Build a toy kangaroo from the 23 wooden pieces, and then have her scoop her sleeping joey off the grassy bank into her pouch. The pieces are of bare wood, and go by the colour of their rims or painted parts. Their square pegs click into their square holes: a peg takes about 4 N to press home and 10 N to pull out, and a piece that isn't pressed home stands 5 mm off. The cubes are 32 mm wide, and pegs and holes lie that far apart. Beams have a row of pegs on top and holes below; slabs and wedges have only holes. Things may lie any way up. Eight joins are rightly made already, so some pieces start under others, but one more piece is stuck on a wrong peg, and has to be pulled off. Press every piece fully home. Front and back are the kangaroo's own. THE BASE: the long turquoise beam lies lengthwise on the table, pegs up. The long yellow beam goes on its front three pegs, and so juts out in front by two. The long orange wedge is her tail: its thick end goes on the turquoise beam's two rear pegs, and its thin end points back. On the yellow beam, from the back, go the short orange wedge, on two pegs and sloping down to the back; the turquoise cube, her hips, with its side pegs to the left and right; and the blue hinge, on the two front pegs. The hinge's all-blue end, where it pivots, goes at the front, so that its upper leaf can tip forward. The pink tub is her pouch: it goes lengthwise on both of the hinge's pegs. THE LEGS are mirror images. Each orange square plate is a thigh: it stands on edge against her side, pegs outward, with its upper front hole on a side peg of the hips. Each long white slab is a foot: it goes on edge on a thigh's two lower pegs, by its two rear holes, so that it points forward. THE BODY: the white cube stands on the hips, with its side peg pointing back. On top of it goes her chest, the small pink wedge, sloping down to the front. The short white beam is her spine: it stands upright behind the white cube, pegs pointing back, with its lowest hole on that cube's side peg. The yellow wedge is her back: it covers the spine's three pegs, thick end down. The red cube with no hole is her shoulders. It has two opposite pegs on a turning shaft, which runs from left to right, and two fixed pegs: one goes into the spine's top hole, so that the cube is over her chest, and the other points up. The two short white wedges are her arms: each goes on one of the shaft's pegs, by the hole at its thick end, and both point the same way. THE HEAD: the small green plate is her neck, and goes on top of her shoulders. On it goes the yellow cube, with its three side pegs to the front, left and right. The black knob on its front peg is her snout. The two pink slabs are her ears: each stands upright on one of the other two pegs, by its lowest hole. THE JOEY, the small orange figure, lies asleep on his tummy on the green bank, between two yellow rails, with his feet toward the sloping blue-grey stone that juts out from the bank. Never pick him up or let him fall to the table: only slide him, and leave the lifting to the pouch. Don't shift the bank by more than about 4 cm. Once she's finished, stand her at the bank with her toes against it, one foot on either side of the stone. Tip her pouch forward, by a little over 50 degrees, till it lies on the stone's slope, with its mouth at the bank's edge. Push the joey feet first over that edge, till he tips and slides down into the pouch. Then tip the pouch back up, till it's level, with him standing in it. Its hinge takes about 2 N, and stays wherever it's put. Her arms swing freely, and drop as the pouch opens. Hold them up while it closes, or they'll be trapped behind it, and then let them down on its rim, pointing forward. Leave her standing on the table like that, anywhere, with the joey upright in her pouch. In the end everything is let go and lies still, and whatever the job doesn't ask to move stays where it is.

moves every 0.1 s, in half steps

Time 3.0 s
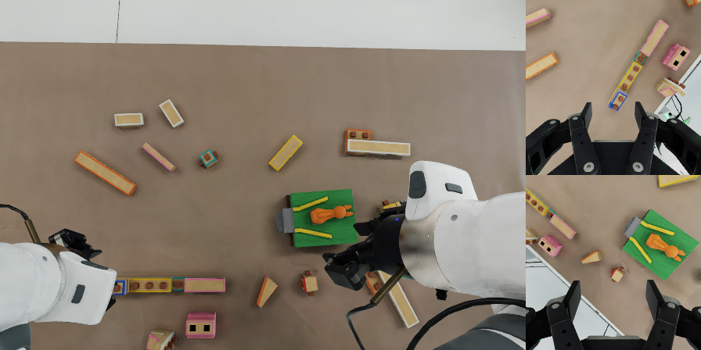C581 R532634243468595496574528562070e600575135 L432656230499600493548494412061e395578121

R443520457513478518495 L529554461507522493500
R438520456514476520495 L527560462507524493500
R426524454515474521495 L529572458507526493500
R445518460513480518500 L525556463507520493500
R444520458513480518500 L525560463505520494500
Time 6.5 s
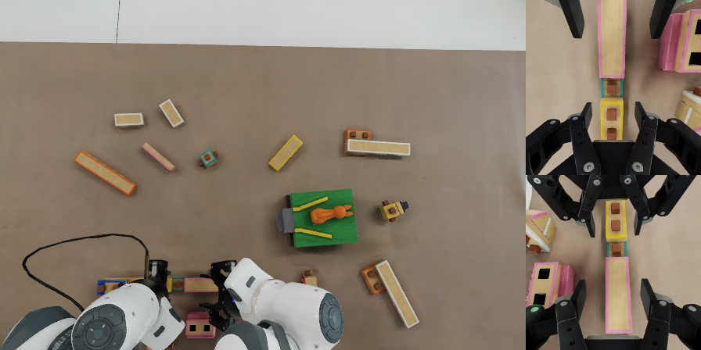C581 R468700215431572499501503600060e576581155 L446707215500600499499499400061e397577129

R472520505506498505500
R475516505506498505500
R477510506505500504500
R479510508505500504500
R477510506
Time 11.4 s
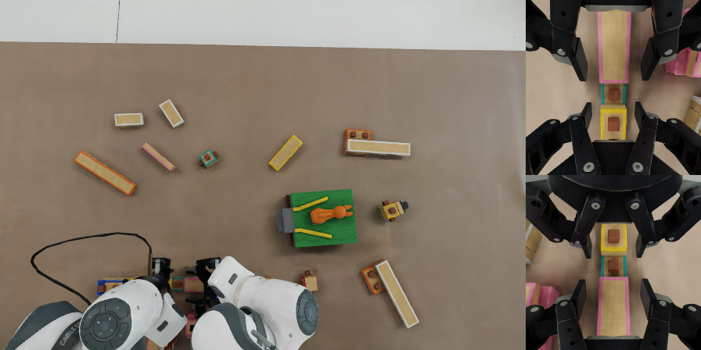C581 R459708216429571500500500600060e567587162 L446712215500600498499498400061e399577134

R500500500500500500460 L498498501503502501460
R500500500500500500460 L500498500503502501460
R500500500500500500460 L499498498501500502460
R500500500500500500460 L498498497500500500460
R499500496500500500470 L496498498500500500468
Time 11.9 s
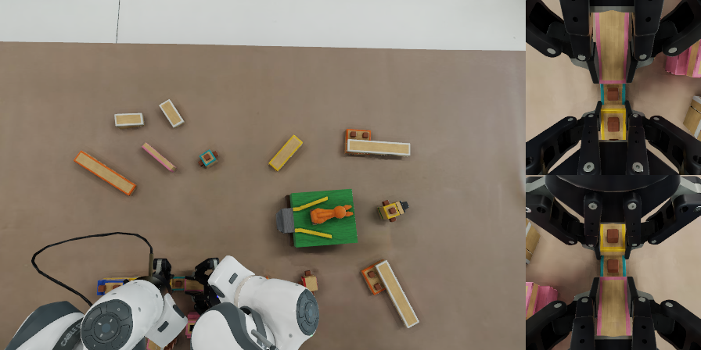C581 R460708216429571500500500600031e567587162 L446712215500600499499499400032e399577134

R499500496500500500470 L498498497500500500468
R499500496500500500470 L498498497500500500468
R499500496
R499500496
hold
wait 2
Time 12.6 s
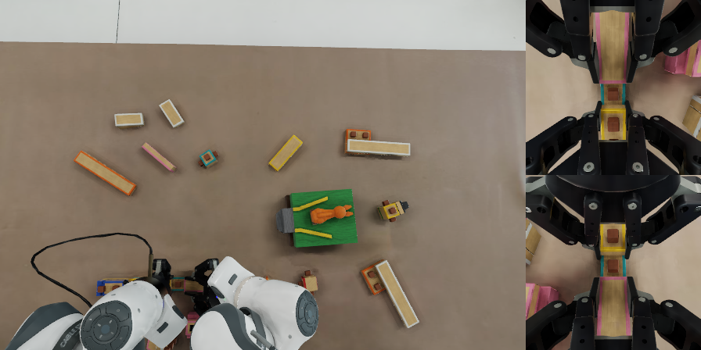C581 R459708216429571500500500600031e567587162 L446712215500600499498499400032e399577133

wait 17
L500504500
L499508498
L497514495498500501490
L495522493496500501490
L493528490
L492534488494500502490
L490540485492500503490
L489546484492500503490
L488554479491498504490
L487560477491498504490
L486564476489498505490
L485570474489498505490
R503498501 L485570474489498505490
R503496501 L485570474489498505490
R503490501 L485570474489498505490
R503486501 L485570474489498505490
R503480501 L485570474489498505490
R503476501 L485570474489498505490
R503472501 L485570474489498505490
R503466501 L485570474489498505490
R503462501 L485570474489498505490
R503460501 L485570474489498505490
R503460501 L485570474489498505490
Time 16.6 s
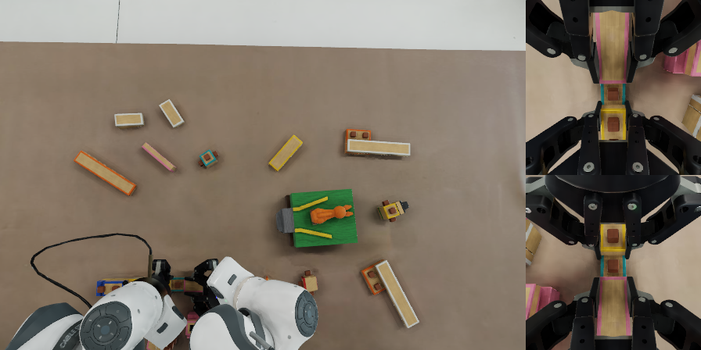C581 R459708216430571500500500600031e567587162 L446712215500600499498499400032e399577133

R503460501 L485570474489498505490
R503460501 L485570474489498505490
R503460501 L485570474489498505490
R503460501 L485570474489498505490
R503460501 L485570474489498505490
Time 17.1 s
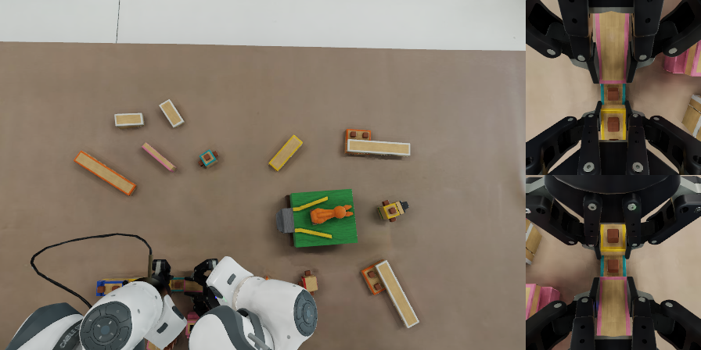C581 R459708216430571500500500600031e567587162 L446712215500600499498499400032e399577133

R503460501 L485570474489498505490
R503460501 L485570474489500505490
R501456502 L485570474489498505490
R500454500501500504490 L485570474489498505490
R500454500 L485570474489498505490
R500454500 L485570474489498505490
R500454500 L485570474489498505490
R500454500 L485570474489498505490
R500454500 L485570474489498505490
R500454500 L485570474489498505490
R500454500 L485570474489500505490
R500454500 L485570474489498505490
R498452501 L485570474489498505490
R497450502 L485570474489500505490
R497450502 L485570474489498505490
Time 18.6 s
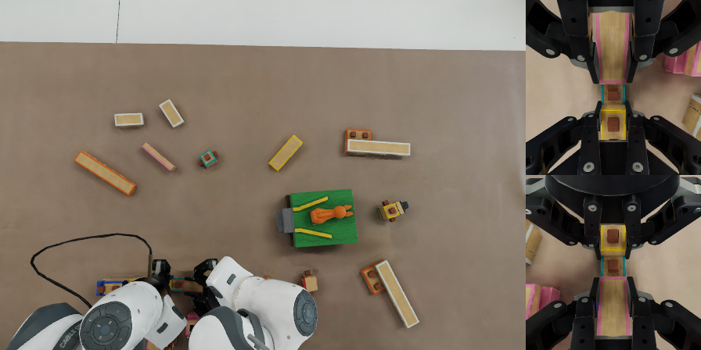C581 R459707216430571500500500600031e568586161 L446712215500600499499499400032e399577133

R497452502 L483570473489500505490
R498466501 L485570474489500505490
R501490497 L485570474489500505490
R501510494 L485570474489500505490
R501518497 L485570474489500505490
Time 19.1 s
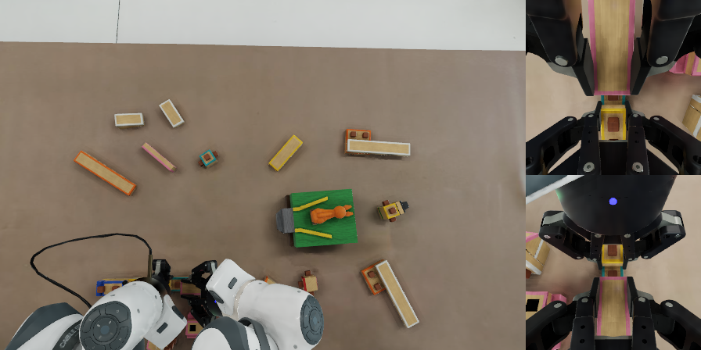C581 R459700216428570501500499600031e571584158 L446712215500600499499499400032e399577133

R498516501 L485570474489500505490
R495512503 L485570474489500505490
R493508505 L485570474489500505490
R492508503 L485570474489500505490
R492508503 L485570474489500505490
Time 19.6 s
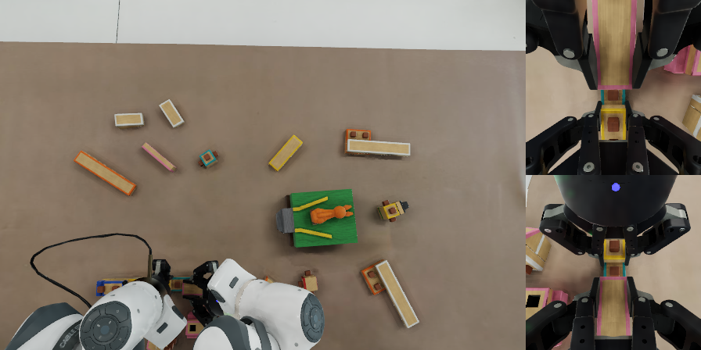C581 R460701215429570500500500600031e571584159 L446712215500600499499499400032e399577133

R491506504 L485570474489500505490
R492502506 L485570474489500505490
R492500506 L485570474489500505490
R493498505 L485570474489500505490
R497498502 L485570474489500505490
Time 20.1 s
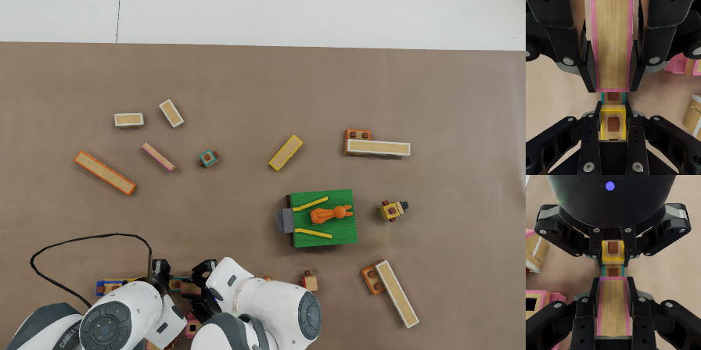C581 R459702216429570500500500600031e570585159 L446712215500600499499499400032e399577133

L485570474489500505490
L485570474489500505490
L485570474489500505490
R502488499 L489552481491500504490
R502476499 L492536488494500502490
R502476499 L493530490
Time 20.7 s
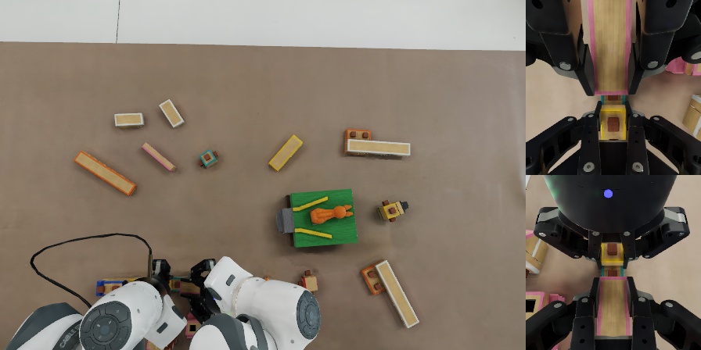C581 R458701216429570500499500600031e570585159 L446712215500600499499499400032e399577133

R503478498 L495524493496500501490
R507482495 L497520495
R508484494 L498514497498500501490
R508484494 L500508500
R508488494 L503504501
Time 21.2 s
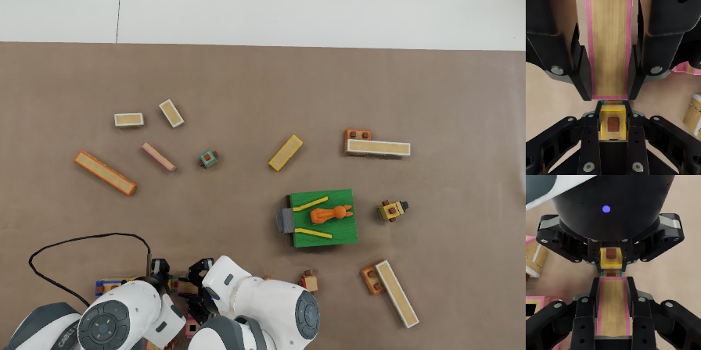C581 R458699217428570500500500600031e571584159 L446712215500600499499499400032e398577133

R510492493 L503504501
R510500493 L503504501
R508502494 L503504501
R505504497 L503504501
L503504501
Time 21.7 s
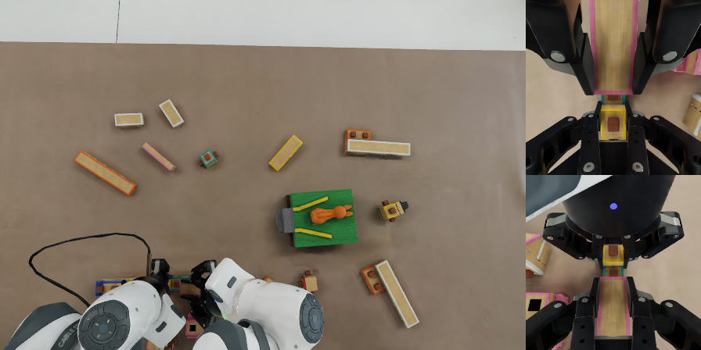C581 R459698216429570500500500600031e572583158 L445712215500600499499499400032e399577133

L503504501
L503504501
L503504501
L503504501
L503504501
L503504501
L503504501
L503504501
L501504502
L501504502
L501504502
L501504502
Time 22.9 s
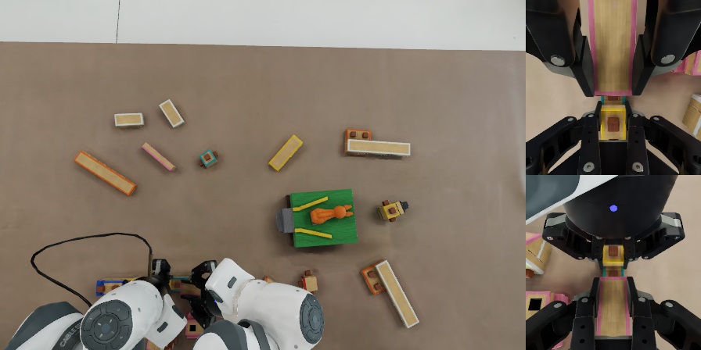C581 R459698216429570500500500600031e572583158 L446712215499600499498499400032e399577133

L501504502
L500504500
L500504500
L500504500
L500504500
L500500500500500500516
L500496500500500500516
R510498498 L500488500500500500516
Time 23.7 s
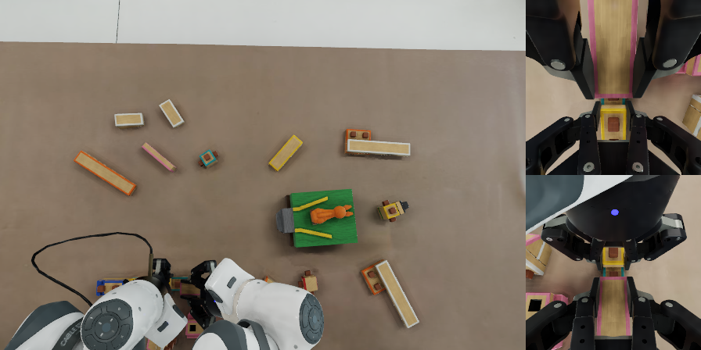C581 R459698216429570500500500600031e572583158 L446712215499600498498498400043e399577134

R523494494500498500490 L500482500500500500510
R549484486500492500490 L500466500
R577474478501488497490 L499452498
R582470475501488497490 L499450498
R598464469499486498490 L495436496
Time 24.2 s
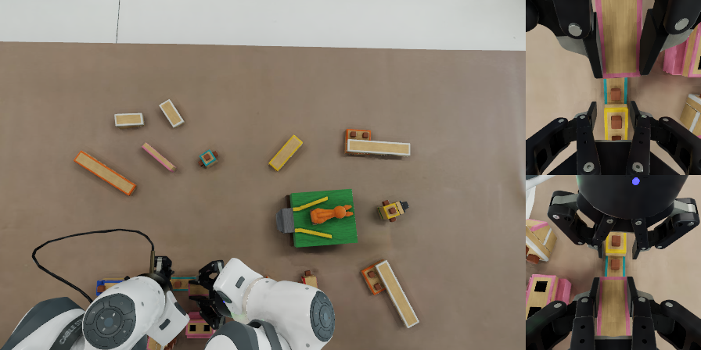C581 R465697215430571498495499600031e576581155 L447709216498600497498497400048e399577133

R605464461497486499490 L493424493
R612466459497484499490 L490412492
R593474465497488499490 L489426491
R595480465499486498490 L488430489505500497500
R599486463499482498490 L486434487
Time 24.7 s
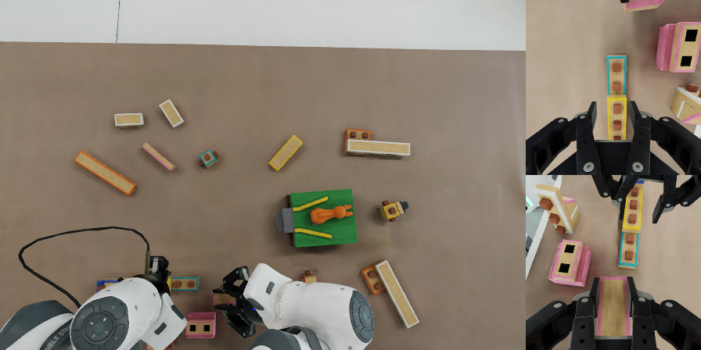C581 R480693211431572491487499599031e586577147 L447699217498600497498497400048e396577128

R607490462499478498490 L489432488
R589490470500482500490 L489442488
R590490469501482502490 L491450487
R594492467502478503490 L491460487
R605494461502476503490 L491462487
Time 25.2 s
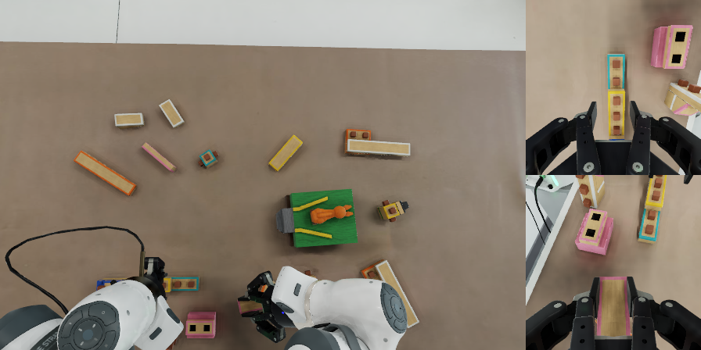C581 R494693206434573482476501597031e594576142 L447693217498600497499497400048e394578124

R586492470502480503490 L491468487
R589492470502480503490 L491472487
R591492466502478503490 L491476487
R601494464503476505490 L491478487
R584492471503482505490 L491478487
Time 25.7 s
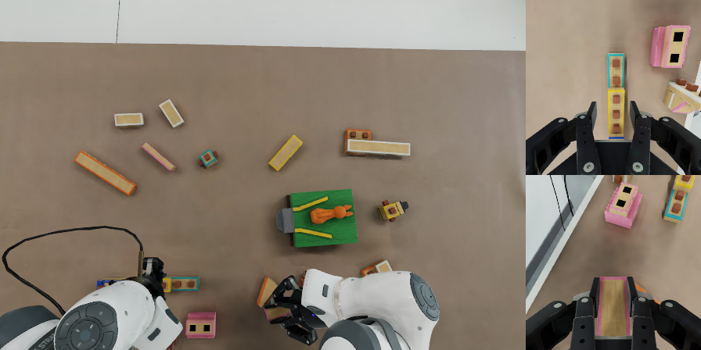C581 R509695202437573474464502593031e600575138 L447692217498600497499496400048e394578123

R586496470502482506490 L491478487
R588502466502482506490 L495484489
R597508464502478506490 L498490490
R575504472503484508490 L500498490
R574508473503486508490 L503504491
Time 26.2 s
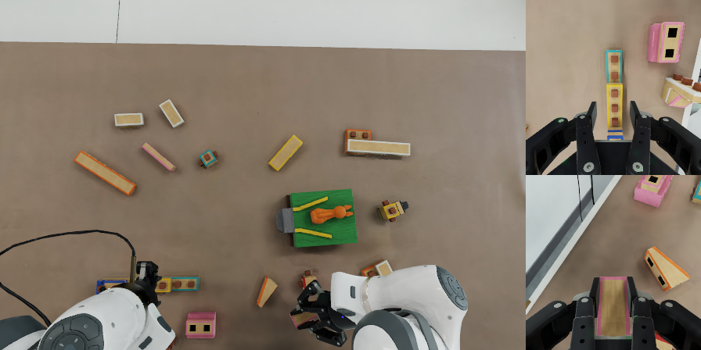C581 R523698198440573467454503589031e603575135 L445689215499600498498498400048e392579119

R577516471503486508490 L507506495
R585522468503484508490 L507504500
R583528469503486508490 L508502504
R572528474503488508490 L506502505
R559526476503490508490 L506502505
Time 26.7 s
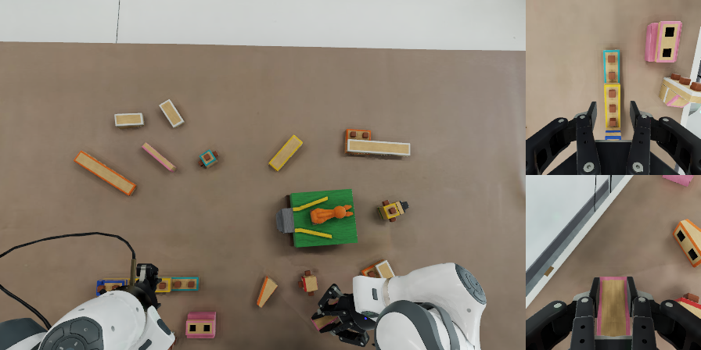C581 R536704194442572462448502585031e605575135 L445689215499600498498498400048e391579118

R543518482502492506490 L506502505
R531520486502492506490 L507502503
R523520491502494506490 L507502503
R519522492501494504490 L506504501
R517524496 L506504501
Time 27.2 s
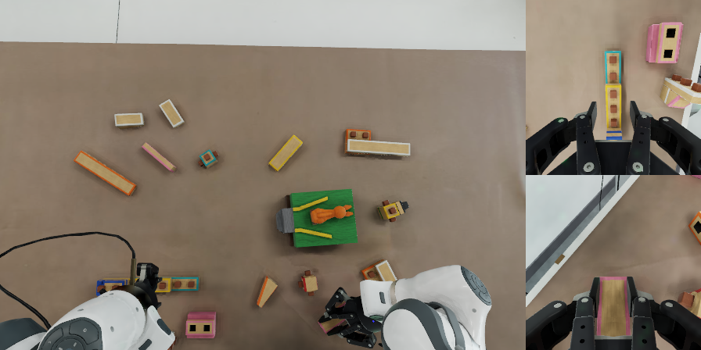C581 R540707192442571461445501583031e605575136 L446689215499600499498499400048e391579118

R514526500 L504504502
R511528502 L503504501
R511522505 L503504501
R507520507 L503504501
R507518510 L501504502
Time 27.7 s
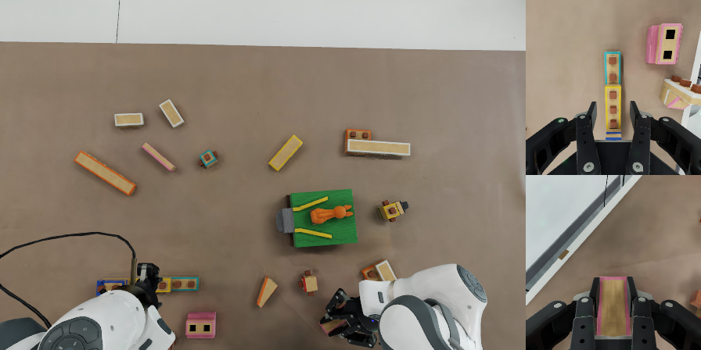C581 R541710191443571459444502582031e604575138 L446689215500600498498498400048e391579119

R505516511503502505490
R504514512503502505490
R502512510503502505490
R501510512503502505490 L501496502
R501508512503502505490 L501496502
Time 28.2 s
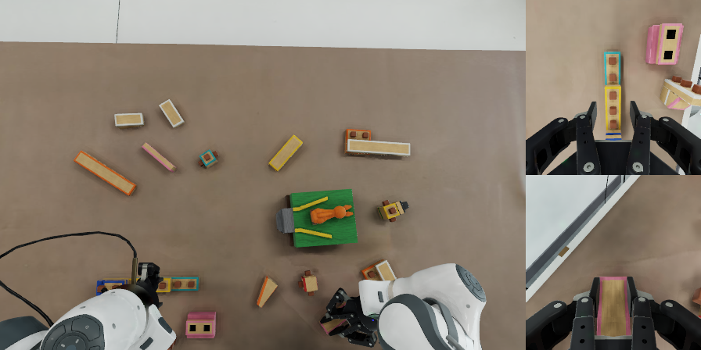C581 R541711191443571459443502582031e603575139 L446690215499600498498498400048e391579119

R500508510505502507490 L501496502
R500506510502502506490 L501496502
R500506507 L501496502
R498504504
R497500502
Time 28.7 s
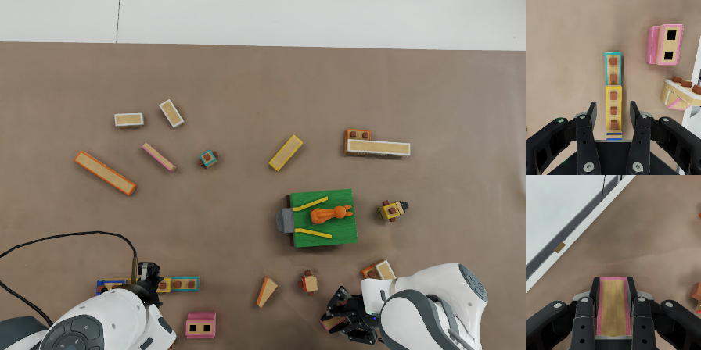C581 R542712192441570460444500583031e603575141 L446689215500600498498498400048e391579119

hold
hold
hold
R499500503500500500516
R502500503500500500516
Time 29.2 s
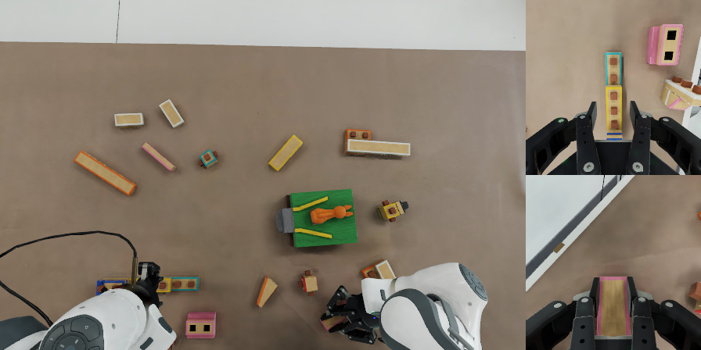C581 R542712192441570460444500583033e602575141 L446689215500600499498498400048e391579119

R506494505500500500516 L501492509501502502500
R512488506500500500511 L505484518501506502500
R521470512 L512464545502514503507
R530452516 L518446568503520505507
R535432515 L519446587503524508512
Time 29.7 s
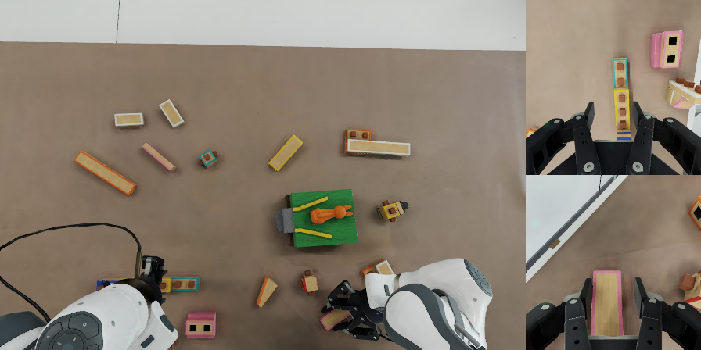C581 R543710195440570461445499583047e603575141 L450684220501600501492501400055e393578122

R537416511 L515452599505528511506
R533406506 L509464604505528514506
R532404500 L508478606505530514507
R531408493 L508488609506532515507
R531414488500500493500 L506494610506532515506
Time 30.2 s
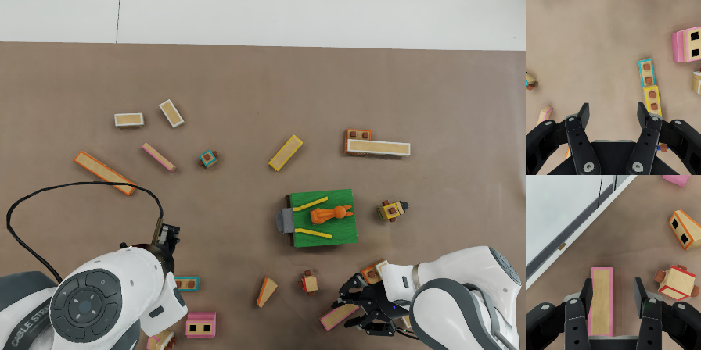C581 R546698200439569460444498583047e606575135 L456677236499600504474504404067e398577134

R532432483500500493500 L507498612507534517506
R531448481500500493500 L509500615507534517506
R531462478500500493500 L511500617509534516506
R526472477497500492500 L512500619509534516507
R523478477497500492500 L510500620509534516506
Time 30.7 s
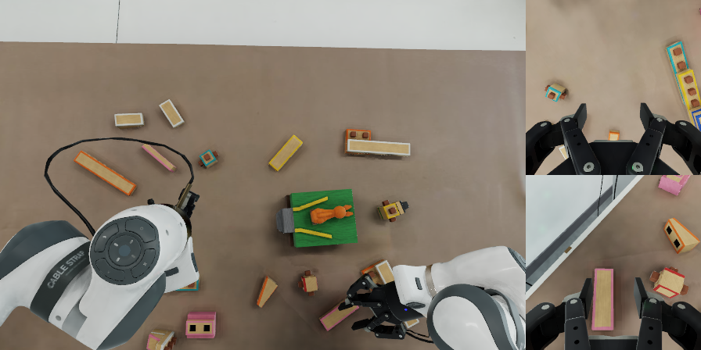C581 R548692201439568461444497583047e608576130 L461677254494600508453504412076e405578149

R521480478499500491500 L511500621509534516506
R520482479499500491500 L502500594506524513500
R520480479499500491500 L501510592506524513500
R520480479499500491500 L499518593507528514500
R515480483500502493500 L499520593507528514500
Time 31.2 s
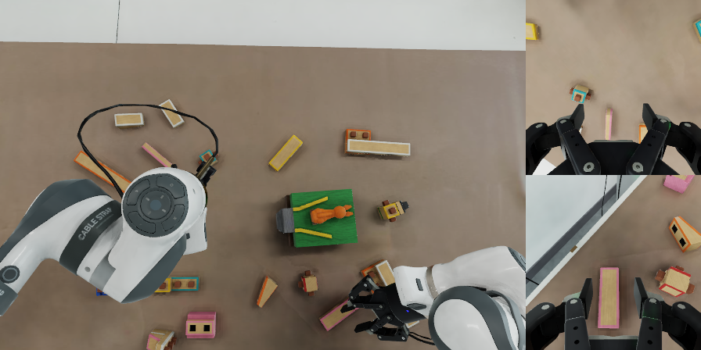C581 R550691199441569459443500582047e609576128 L465679268491599511438504421079e410581161

R510482486 L502538594509528513500
R505488489 L502556591509528513500
R502494492 L502566587509526513500
R501500494 L500574580509524513500
L498578577509524513500
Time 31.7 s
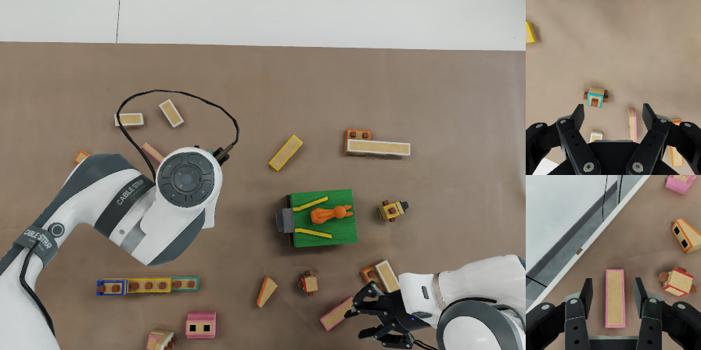C581 R551689197441570460444500583047e611577123 L469690280488598515427502432079e415587173

R501506504 L497574573508522512500
R500506507 L493556561507518510500
R500504507 L493546556508516509500
R500504507 L489536551508514509500
R500504507 L489530547507512507500
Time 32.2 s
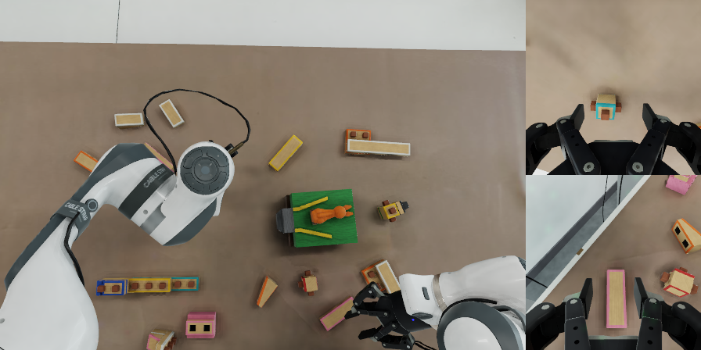C581 R551689197441570461444500583047e611577123 L471702286487598517420500439079e419592181

R500504507 L486524544507510507500
R499504506 L486520539507508507500
R499504506 L485516537509508506500
R499504506 L485510535508506504500
R498504504 L484510533508506504500
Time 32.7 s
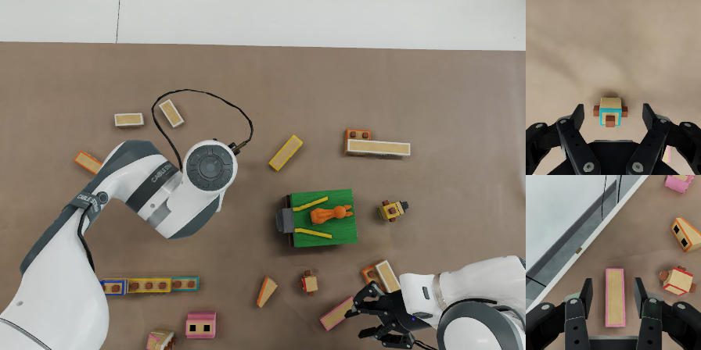C581 R551689198441571461445500583047e611577123 L471707288486597517419499442079e420595184

R499504503 L483510531506506505500
R499504503 L483512531506506505500
R499502503 L483510531508506504500
L484504530508504504500
L483500529508504504500
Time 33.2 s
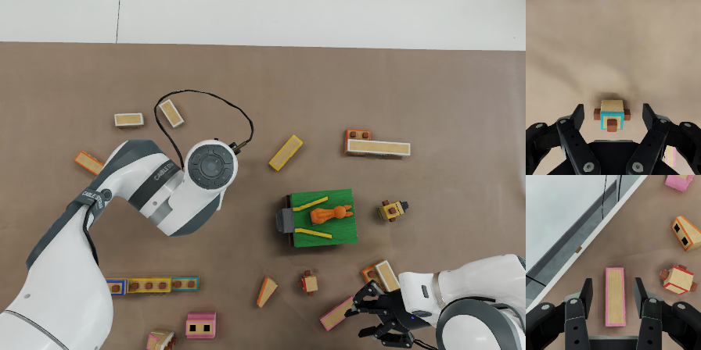C581 R551689198441571461445500583047e611577124 L471709289486597518418499443079e421596185

L482496527508504504500
L484494526508504504500
L484494526508504504500
L485496520505502504500
L490498514
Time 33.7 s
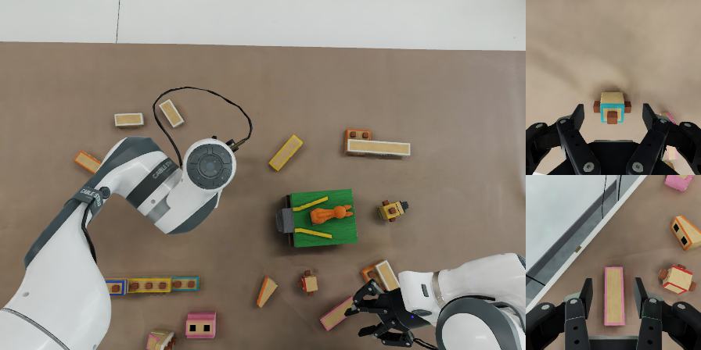C581 R551689198441571461444500583047e610576124 L469709292485597521417499444079e421596186

L497500507
L501502502
hold
hold
hold
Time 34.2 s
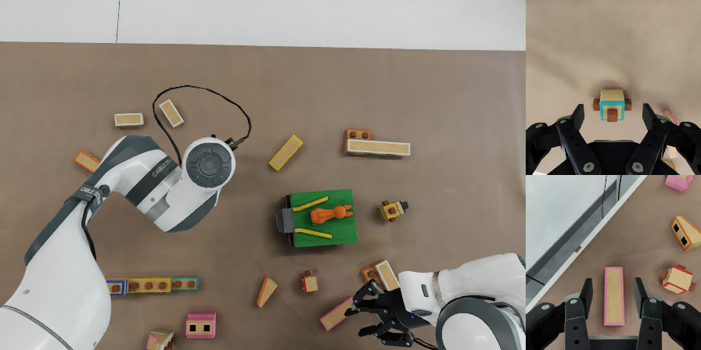C581 R551689198441571461444500583047e610576124 L469709293484597521417499445079e421597186

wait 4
L502504499
L501510502
L499516503
L498520504
L497522507
L497518507502500499500
L496514508
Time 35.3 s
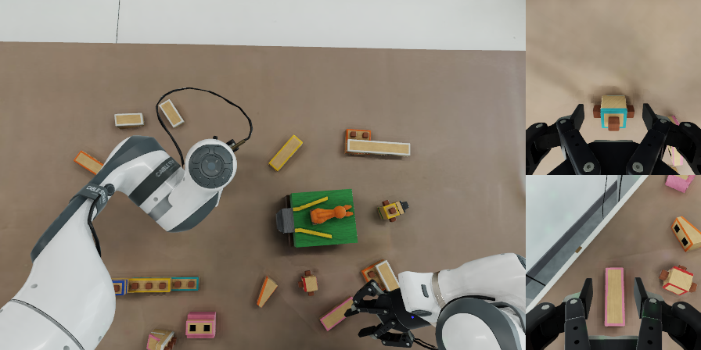C581 R551689198441571460444500583047e610576124 L470712293485597521417499445079e421598187

L493512507
L492508506
L492504506
L491502504
L491500504
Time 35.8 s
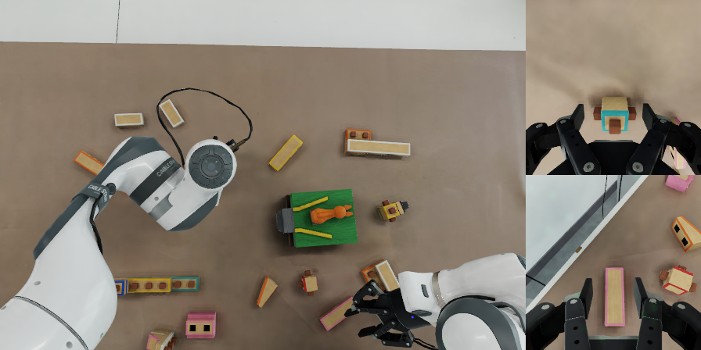C581 R551689198441571460444500583047e610576124 L469713293485597521417499445079e421598188

L492502503
L496502501
hold
hold
L501500497500500500460
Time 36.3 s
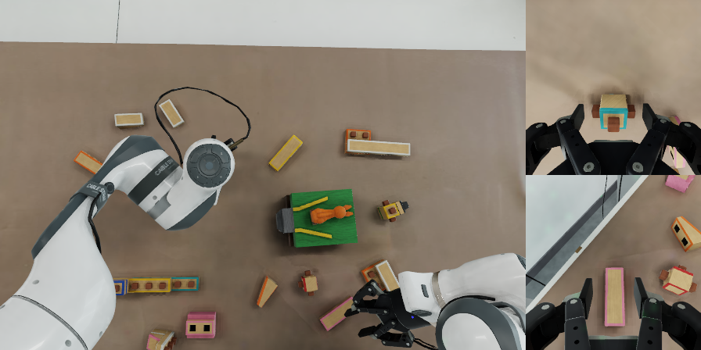C581 R551689198441571460444500583047e610576124 L469713294485596522417499444079e421598188

L501500497500500500460
L501500497500500500460
L501500497500502500460
L501500497500502500460
L501500497498500501460
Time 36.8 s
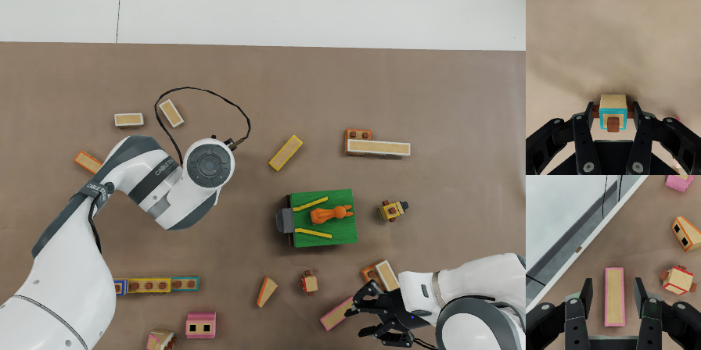C581 R551689198441571460444500583047e610576124 L469713294485596522417500445054e421598188

L499500496498500501460
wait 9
L501492497
L501484497
L495464489499498498490
L490442482499496498490
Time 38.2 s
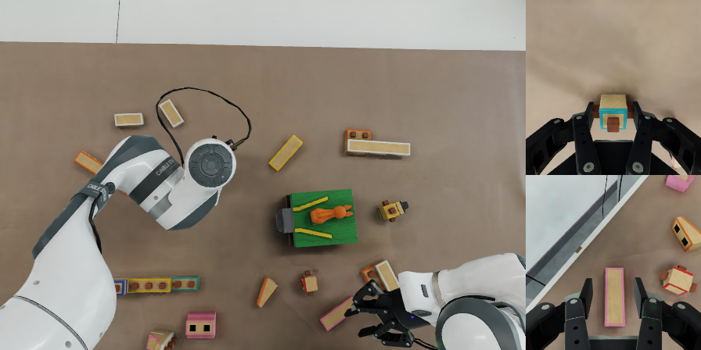C581 R551689198441571460444500583047e610576124 L468713293484596521417498444054e421598187

L477416460501486497490
L467398435499478496490
L454392405500470493490
L444396381499464491490
L442416375499462491490
